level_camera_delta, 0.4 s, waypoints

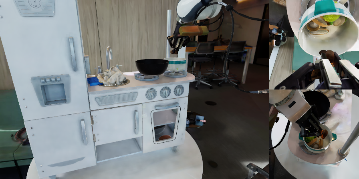R 225 88 911, -11 87 48, -98 0 -22, 18. Camera 669, -1 32 95, 100 3 0

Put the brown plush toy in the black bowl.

R422500424483455484482
